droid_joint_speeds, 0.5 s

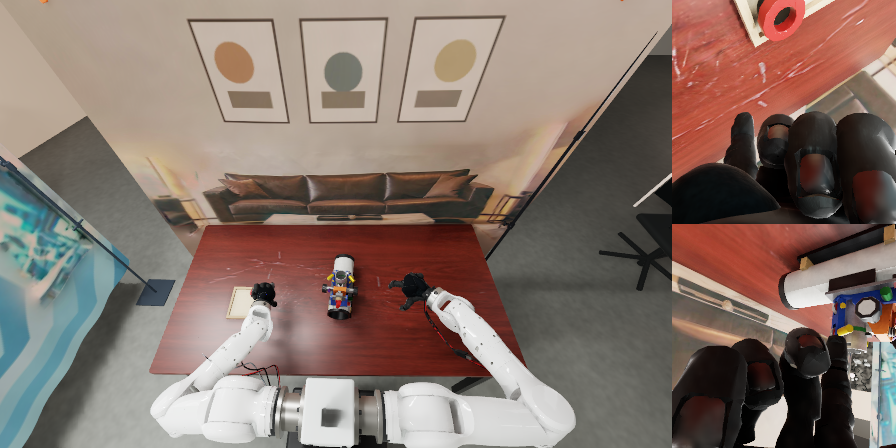R joints -93 -8 72 -110 -29 -18 -10, 411 -247 247, -13 41 -90, -94 -34 -2, 73, tips -77 -108 163, -52 -199 171, -30 -151 102, -14 -149 95, -2 -130 70. L joints 93 -36 -61 -109 76 30 -23, 464 318 103, 25 1 -97, 93 28 24, 64, tips -49 119 204, -27 188 198, -1 133 118, 2 131 100, 14 126 83. Camera -71 -30 1282, 63 4 -77, 4 -100 -2

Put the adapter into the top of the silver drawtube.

[0.00, 0.00, 0.00, 0.00, 0.00, 0.00, 0.00, 0.22, 0.000, 0.000, 0.000, 0.000, 0.000, 0.000, 0.000, 0.000, 0.000, 0.000, 0.000, 0.000, 0.000, 0.000, 0.000, -0.04, -0.26, -0.30, 0.28, -0.31, 0.10, -0.06, 0.29, 0.000, 0.000, 0.000, 0.000, 0.000, 0.000, 0.000, 0.000, 0.000, 0.000, 0.000, 0.000, 0.000, 0.000, 0.000]
